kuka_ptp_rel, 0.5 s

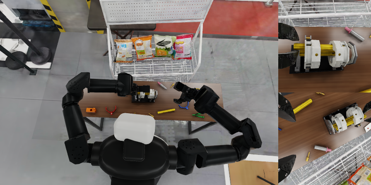R joints -51 -79 52 -131 -42 60 31, 426 -263 188, 33 31 -89, 89 -41 18, 80. L joints -96 25 -105 -108 70 66 4, 464 25 130, 33 -14 -93, -94 1 -33, 24. Camera 4 -26 1327, 35 2 -94, 5 -100 -1

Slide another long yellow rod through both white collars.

R: GRIP(79.7)
L: PTP_REL {A1 -2.83, A2 2.11, A3 2.74, A4 -4.05, A5 4.31, A6 3.30, A7 0.72}
L: GRIP(25.6)
